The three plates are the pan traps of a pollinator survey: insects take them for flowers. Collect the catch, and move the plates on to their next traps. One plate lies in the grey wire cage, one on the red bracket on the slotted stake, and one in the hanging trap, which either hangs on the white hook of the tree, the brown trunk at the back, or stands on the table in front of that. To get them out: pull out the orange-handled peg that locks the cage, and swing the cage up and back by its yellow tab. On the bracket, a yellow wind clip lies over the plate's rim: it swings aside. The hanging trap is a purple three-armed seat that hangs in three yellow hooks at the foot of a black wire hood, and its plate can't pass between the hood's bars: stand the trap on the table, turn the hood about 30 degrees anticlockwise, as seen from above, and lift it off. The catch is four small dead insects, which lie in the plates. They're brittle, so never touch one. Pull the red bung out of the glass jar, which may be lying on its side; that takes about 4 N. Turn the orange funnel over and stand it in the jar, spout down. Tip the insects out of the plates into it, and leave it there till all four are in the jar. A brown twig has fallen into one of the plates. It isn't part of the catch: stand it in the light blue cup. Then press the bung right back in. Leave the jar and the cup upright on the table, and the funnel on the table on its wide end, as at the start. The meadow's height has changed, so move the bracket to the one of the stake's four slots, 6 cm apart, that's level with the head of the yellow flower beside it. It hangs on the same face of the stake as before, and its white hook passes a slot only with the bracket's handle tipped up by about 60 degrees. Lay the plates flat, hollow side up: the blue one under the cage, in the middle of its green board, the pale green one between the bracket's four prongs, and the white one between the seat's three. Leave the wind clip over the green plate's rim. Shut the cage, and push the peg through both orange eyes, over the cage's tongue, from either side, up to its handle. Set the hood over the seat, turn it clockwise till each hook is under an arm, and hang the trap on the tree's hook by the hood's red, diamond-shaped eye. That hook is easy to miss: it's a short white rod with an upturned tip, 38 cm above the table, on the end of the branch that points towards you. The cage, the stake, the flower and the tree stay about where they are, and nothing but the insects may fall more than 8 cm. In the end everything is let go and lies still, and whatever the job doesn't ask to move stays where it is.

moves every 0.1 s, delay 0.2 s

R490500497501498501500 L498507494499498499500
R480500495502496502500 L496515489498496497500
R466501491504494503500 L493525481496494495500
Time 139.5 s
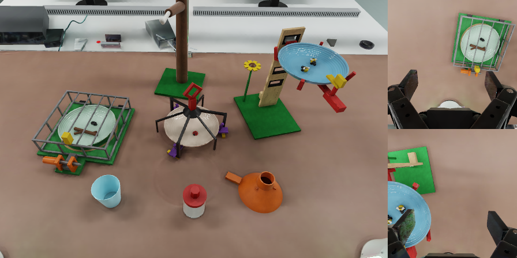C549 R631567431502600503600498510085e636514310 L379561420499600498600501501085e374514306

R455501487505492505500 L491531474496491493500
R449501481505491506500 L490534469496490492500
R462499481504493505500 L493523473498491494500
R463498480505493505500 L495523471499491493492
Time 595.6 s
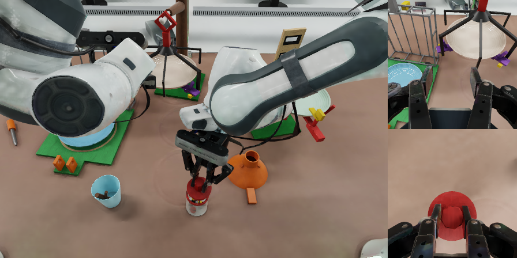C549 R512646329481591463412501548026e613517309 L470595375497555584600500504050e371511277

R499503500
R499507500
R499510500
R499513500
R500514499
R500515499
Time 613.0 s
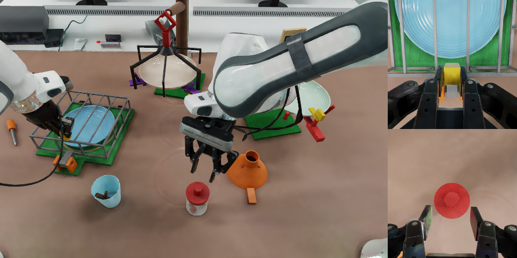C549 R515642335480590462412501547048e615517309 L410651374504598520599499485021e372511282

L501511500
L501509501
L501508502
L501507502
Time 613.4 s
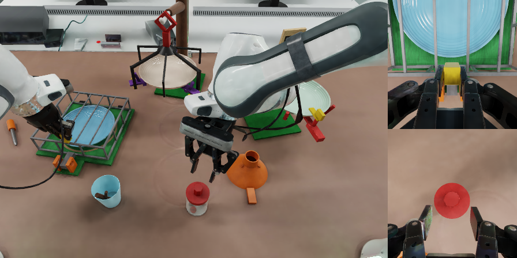C549 R515642335480590462412501547048e615517309 L410653373504598520599499485021e372511284

L501506503
L501506503
L501506503
L501506503
L501506503
L501505503
L501503504
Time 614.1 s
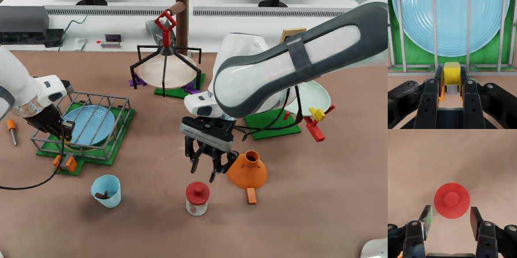C549 R515642335480590462412501547048e615517309 L409654373503598520599499485021e373511284

L502501505
L502500505
L502500505
L502500505
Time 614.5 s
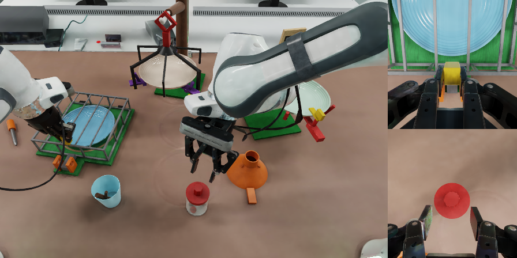C549 R515642335480590462412501547048e615517309 L409655373503598519599500486021e373511285

L502500505
L502500505
L502500505
L502500505
L502500505500500500532
L502500505500500500532
L502500505500500500532
L502500506500500500523
L502498507500500500510
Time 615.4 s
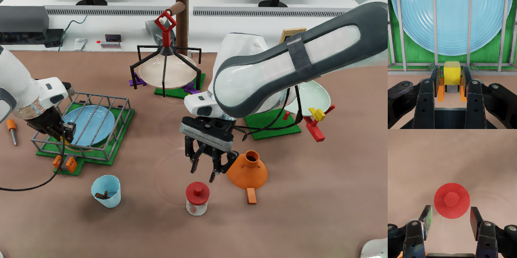C549 R515642335480590462412501547048e615517309 L409655372503598519599500486036e373511285

L503496508
L503495509
L503495509
L503495509
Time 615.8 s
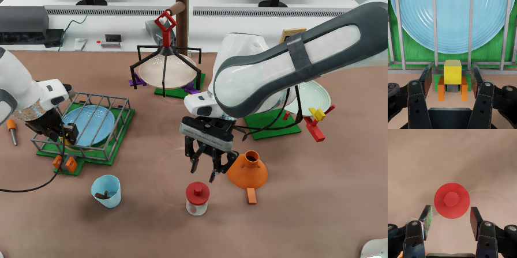C549 R515642335480590462412501547048e615517309 L409656372502598518599500486052e374511286

L503495509
L503495509
L503495509
L503495508
L502497505
L501499502
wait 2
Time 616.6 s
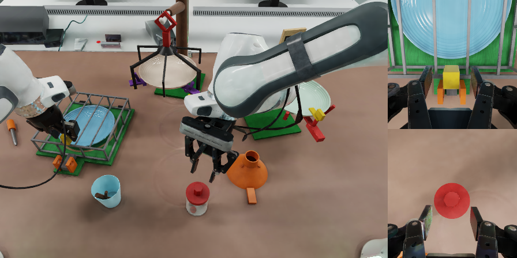C549 R515642335480590462412501547048e615517309 L410655374503598519599500486052e374511286

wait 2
L500489499
L500479497
L495464497499499499500
L491451496498497498500
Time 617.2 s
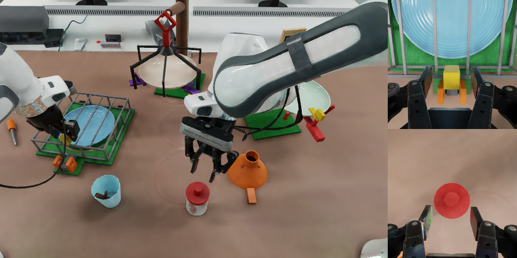C549 R515642335480590462412501547048e615517309 L410655374502598518599501486052e373511286

L478458502493494496500
L468471507489493494500
L467485510488493494500
L465498514486492494500
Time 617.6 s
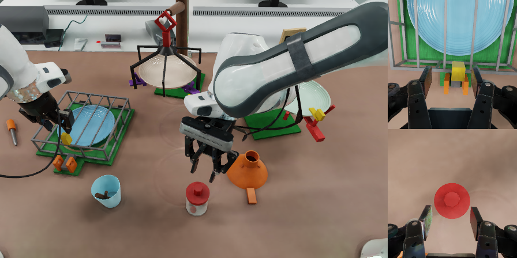C549 R515642334480590462412501547048e615517309 L406646375500599513600501491052e370511280

L466504517485492494500
L469508519485492495500
L467510523484492496500
L464511525483491496500
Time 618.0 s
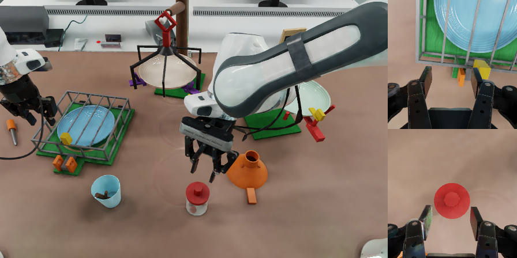C549 R515642334480590462412501547048e615517309 L394643378505600499600495500052e368511283

L467510525485492496500
L465510526485492495495
L464510526484491495495
L467509524485492495495
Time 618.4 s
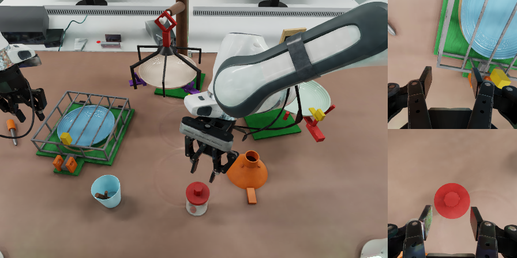C549 R515642334480590462412501547048e615517309 L383645383508598484599493511052e371512296

L465509526485491494500
L465510527484491494500
L467509526486492494500
L465510528485492494500
